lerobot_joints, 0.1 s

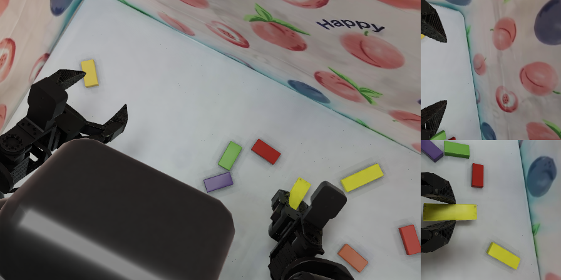R joints 30 -18 9 -120 -44 48 -29, 261 -186 63, 46 8 -88, -7 -99 -13, 31. L joints 59 13 5 -144 8 25 -2, 271 228 223, 80 -13 -58, -17 -98 -1, 95. Camera 123 -61 1168, 15 8 -99, 47 -88 0
{"right_j1.pos": 29.8, "right_j2.pos": -17.8, "right_j3.pos": 8.7, "right_j4.pos": -120.0, "right_j5.pos": -43.8, "right_j6.pos": 48.3, "right_j7.pos": -29.3, "right_grip.pos": 32, "left_j1.pos": 58.8, "left_j2.pos": 13.2, "left_j3.pos": 5.3, "left_j4.pos": -143.5, "left_j5.pos": 8.1, "left_j6.pos": 25.4, "left_j7.pos": -2.0, "left_grip.pos": 100}

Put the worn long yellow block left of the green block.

{"right_j1.pos": 27.9, "right_j2.pos": -17.1, "right_j3.pos": 13.8, "right_j4.pos": -120.0, "right_j5.pos": -45.9, "right_j6.pos": 47.0, "right_j7.pos": -34.0, "right_grip.pos": 20, "left_j1.pos": 59.1, "left_j2.pos": 17.1, "left_j3.pos": 4.8, "left_j4.pos": -143.3, "left_j5.pos": 11.6, "left_j6.pos": 24.9, "left_j7.pos": 1.9, "left_grip.pos": 100}
